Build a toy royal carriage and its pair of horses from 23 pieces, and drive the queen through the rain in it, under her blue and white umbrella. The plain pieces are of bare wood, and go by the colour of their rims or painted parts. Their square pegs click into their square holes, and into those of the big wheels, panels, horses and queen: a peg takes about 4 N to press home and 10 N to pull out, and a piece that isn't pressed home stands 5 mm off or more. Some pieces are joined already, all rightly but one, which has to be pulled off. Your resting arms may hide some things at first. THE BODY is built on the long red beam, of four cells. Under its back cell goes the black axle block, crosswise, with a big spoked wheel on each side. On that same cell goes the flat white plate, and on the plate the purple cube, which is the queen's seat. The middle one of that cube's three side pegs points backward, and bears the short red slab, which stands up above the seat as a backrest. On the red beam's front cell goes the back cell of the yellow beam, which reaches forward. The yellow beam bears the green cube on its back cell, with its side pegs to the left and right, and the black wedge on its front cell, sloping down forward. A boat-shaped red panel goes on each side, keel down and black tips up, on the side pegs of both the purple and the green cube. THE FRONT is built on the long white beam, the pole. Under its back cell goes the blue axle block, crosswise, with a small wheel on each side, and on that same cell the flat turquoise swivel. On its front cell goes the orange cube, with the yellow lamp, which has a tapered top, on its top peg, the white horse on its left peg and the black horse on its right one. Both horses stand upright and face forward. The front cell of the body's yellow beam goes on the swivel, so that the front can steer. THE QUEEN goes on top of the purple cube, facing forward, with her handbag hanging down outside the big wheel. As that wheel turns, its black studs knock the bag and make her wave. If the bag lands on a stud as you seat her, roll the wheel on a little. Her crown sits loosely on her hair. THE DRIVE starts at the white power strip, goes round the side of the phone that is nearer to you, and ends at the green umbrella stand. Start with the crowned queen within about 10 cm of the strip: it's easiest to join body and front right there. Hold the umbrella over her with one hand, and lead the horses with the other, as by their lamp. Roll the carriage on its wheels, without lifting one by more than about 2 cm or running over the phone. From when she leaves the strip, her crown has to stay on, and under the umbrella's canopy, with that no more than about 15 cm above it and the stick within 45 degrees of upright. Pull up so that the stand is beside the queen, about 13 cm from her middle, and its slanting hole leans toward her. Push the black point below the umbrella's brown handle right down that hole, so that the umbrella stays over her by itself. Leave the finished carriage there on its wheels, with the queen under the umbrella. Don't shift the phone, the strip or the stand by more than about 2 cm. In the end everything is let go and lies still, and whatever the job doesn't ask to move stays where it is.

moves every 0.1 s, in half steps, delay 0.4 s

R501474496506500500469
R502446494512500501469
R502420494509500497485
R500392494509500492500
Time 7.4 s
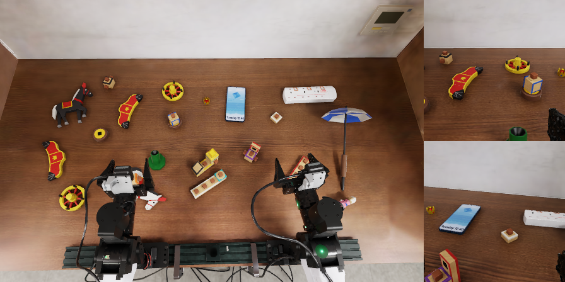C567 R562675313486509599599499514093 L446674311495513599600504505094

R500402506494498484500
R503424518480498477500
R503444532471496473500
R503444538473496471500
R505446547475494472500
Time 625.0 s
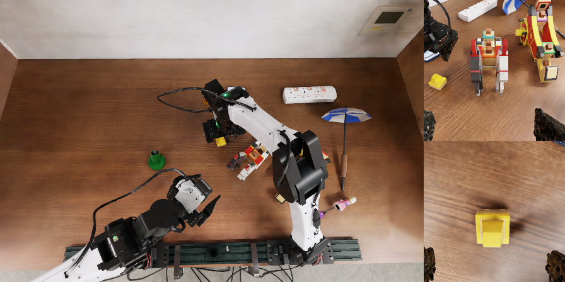C567 R512702341497600506596501526078 L503666289567541561567502425074

R499506502
R499506502
R499504502
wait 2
R499516502498498499495
R499530502497498497495
R499538502495498496490
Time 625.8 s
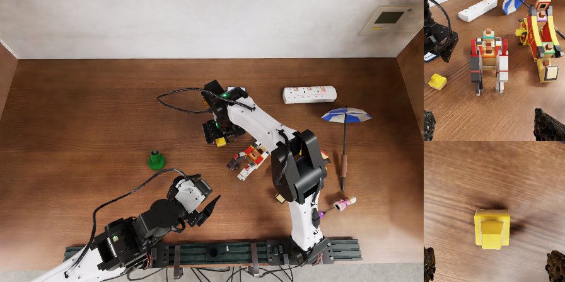C567 R512703341497600505596501527078 L503666289567541561567502425074

R499538502495500496490
R499532502497500497490
R499524504496500499493
R499522502
R499516502
R499514504
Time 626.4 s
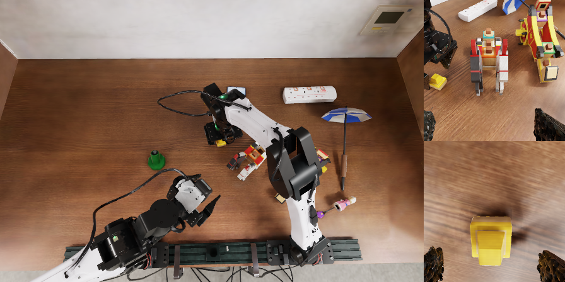C567 R512709341499600502596500527063 L503666289567541561567502425074

R499518502498500499500
R502522501
R502518501
R502510501
R501506502
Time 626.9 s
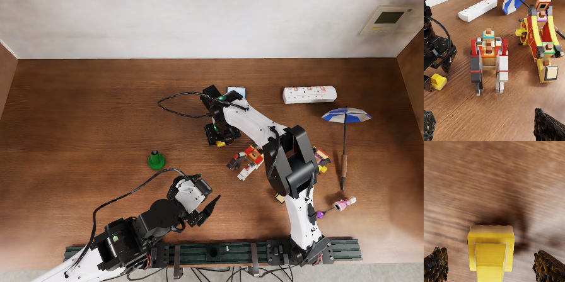C567 R512711341500600502596500527060 L503666289567541561567502425074

R499506502
R501506502
R501506502
R501506502
R501506502
R501506502
R502504501
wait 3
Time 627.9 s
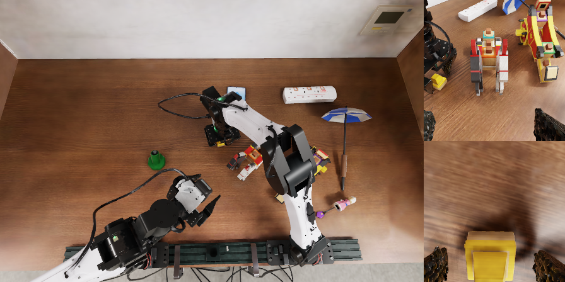C567 R512713341500600501596500528060 L503666289567541561567502425074

R500502500498500499460
R500502500498500499460
R500502500500500500462
R500500500500500500471
R500500500500500500471
R500500500500500500471
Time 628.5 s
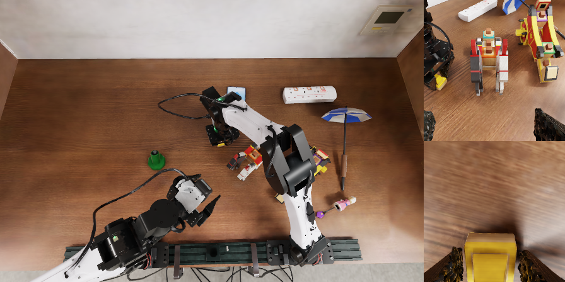C567 R512713341500600500596499528035 L503666289567541561567502425074

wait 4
R502476501502500501490
R502454501505500504490
R513424506507498504490
R524394511509496505490
R534370518514490508490
R540358528519486512490
R549362517519480512490
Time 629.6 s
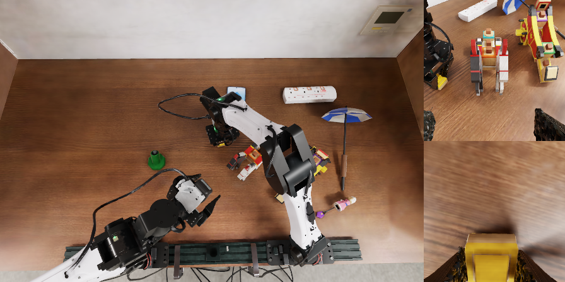C567 R513713340502600498596499528031 L503666289567541561567502425074

R555374504520474510490
R560386487518468510490
R565400469515464506490
R566422453512462503490
R562436445512462503490
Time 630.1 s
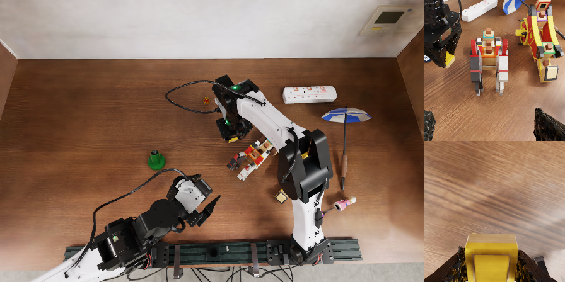C567 R522697340501600500594499535031 L503666289567541561567502425074

R547450455510468503490
R534460454510470503490
R527472452510474501490
R524478453510476501490
R518474468510482503490
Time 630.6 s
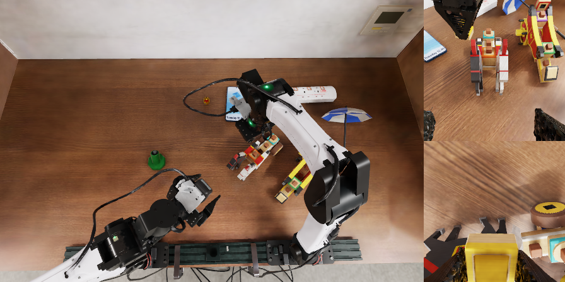C567 R535683334498600506585498553031 L503666289567541561567502425074

R507482477510488503490
R501492482508494502490
R497496482505496504490
R494492484505498504490
R493486488507498504490
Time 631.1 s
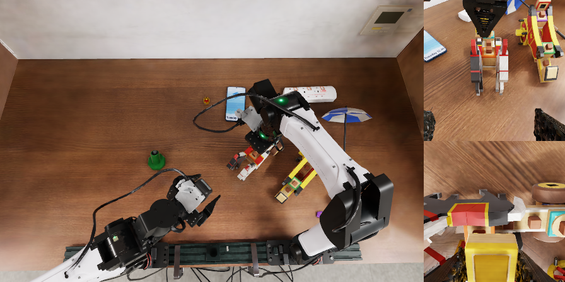C567 R540681325497600508576497565031 L503666289567541561567502425074

R491486489507498504490
R491490489507500504490
R491494489507500504490
R493490489507500504490
R494484492507502504490
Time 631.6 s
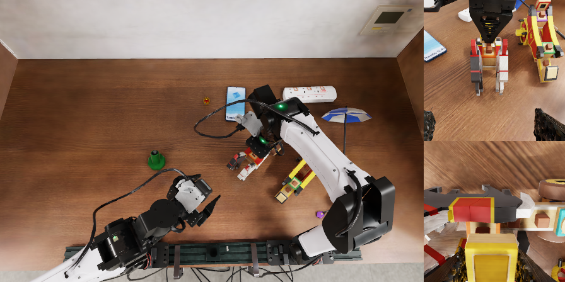C567 R540684323498600508575497566031 L503666289567541561567502425074

R495478494507502504490
R495478496507502504490
R495478496507502504490
R495478496507502504490
R495478496507502504490
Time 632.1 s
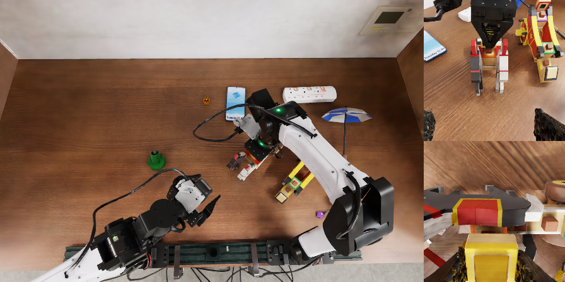C567 R539686322497600508574497567031 L503666289567541561567502425074

R495478496507502504490
R497482497505502504490
R499492498
hold
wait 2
R499506498
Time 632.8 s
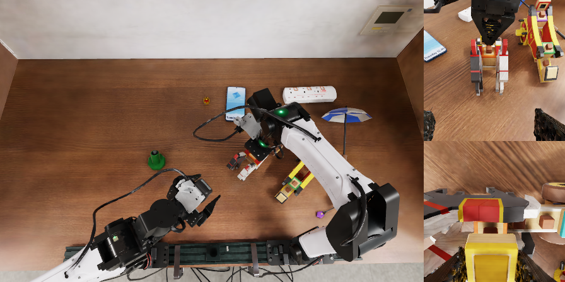C567 R539684322496599511574496567031 L503666289567541561567502425074

R499512498496502499490
R499516498495500496490
R498514499495500496490
R500520500493500496490
R500526500491500495490
R500524500491500495490
R500522500493500496490
R500516500495500496490
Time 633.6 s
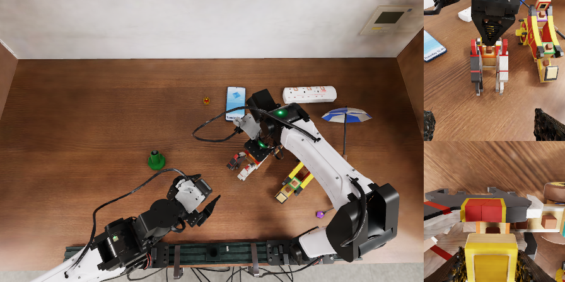C567 R538684321496599511574496567031 L503666289567541561567502425074

R502516501495500496490
R502516501495500496490
R502516501495500496490
R502516501495500496490
R502516501495500496490
R502512501
R501506502
hold
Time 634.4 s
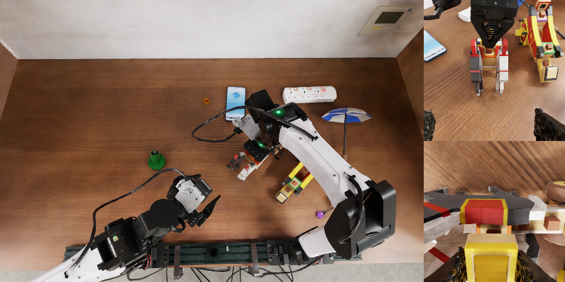C567 R538685321497600509574497567031 L503666289567541561567502425074

hold
hold
hold
hold
hold
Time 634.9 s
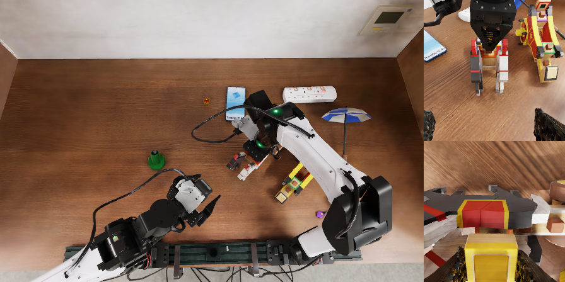C567 R538687321498600507574497567031 L503666289567541561567502425074

R501498502
R503496503502500499490
R503496503
R503496503
R501496502
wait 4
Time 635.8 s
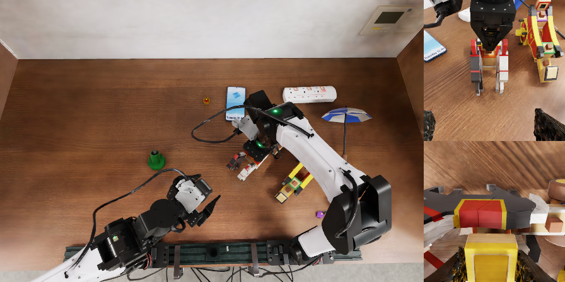C567 R539687322499600507574496567031 L503666289567541561567502425074

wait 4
R500504500500500500490
R500510500496500499490
R501510498
R501514498
R501516498494500498490
R501518498492500498490
R501520498492500498490
R499516498
R499510498
R499510498
R500510500
R501510498
R499510498
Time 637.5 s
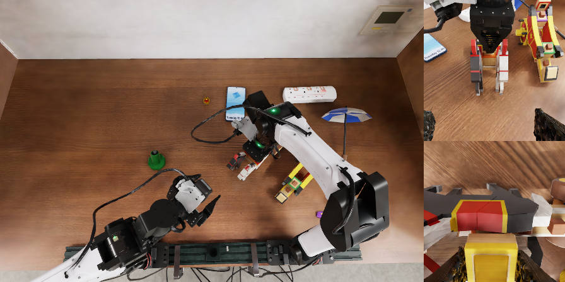C567 R539689321500600505574497567031 L503666289567541561567502425074

R499510498
R499510498
R499510498
R499510498
R501510498
R501510498
R499508498
R499506498
R499508498
R499508498
R498508499
R501508498
R500506500
R498506499
R498506499
R498506499
R498506499
R501510498
R503514497494500498490
R502520494493500496490
R502524492491500495490
R505526491491500495490
R505526489489500495490
R506526487489500495490
R506528487489500495490
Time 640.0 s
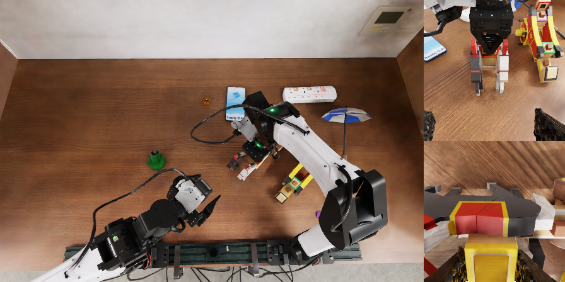C567 R539690321501600504574497567031 L503666289567541561567502425074

R506524487488500497490
R506524487488500497490
R504524487488500497490
R504524487490500497490
R503518490492500498490
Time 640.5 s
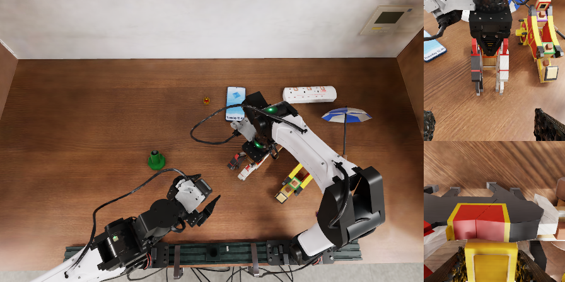C567 R539691322502600502574497567031 L503666289567541561567502425074

R503514490494500498490
R502510492
R502508494498500499490
R502508494
R502508494
R500508494
R500508494
R502508494
R502508494
R502508494
R502508494
R502508494
R502508494
R502508494
R502508494
R502508494
R501504496498500499514
R500500500500500500509
R500500500500500500507
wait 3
R501474504509500505500
R503450505519500508500
R523418494527498502500
R542394483533494495500
R559416463531492486500
R567446451532492478500
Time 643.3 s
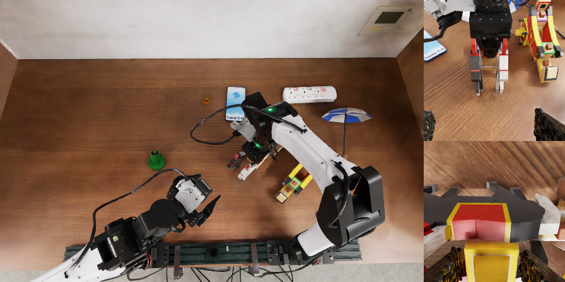C567 R539691321502600503574497567040 L503666289567541561567502425074

R563474450526492476500
R563488450526492474500
R563498450528492475500
R560500451526492474500
R560508453528494477500
